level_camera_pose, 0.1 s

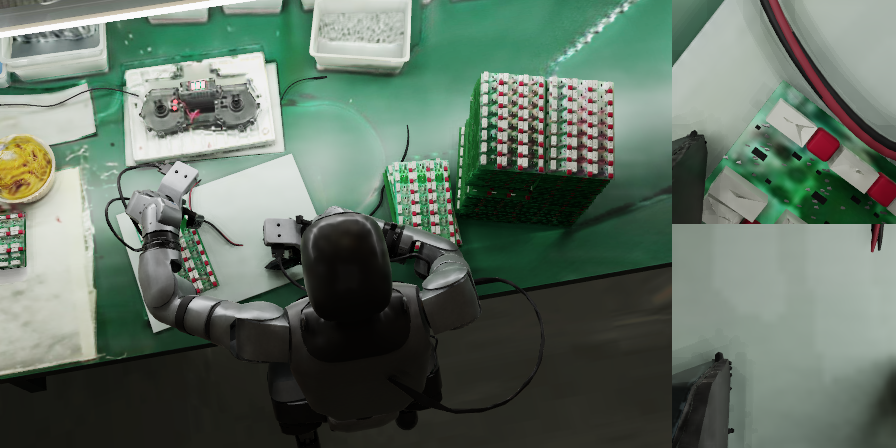R -125 1491 480, -75 66 -8, -10 0 99, 49. L -288 1488 557, 20 93 30, 88 -4 -48, 67. Camera 1504, 0 94 34, 100 0 0
R469873370425566492490500599049 L428872389520593530588496452067

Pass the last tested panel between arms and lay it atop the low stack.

R468874368427568491489501599050 L428873387517593531588500453069
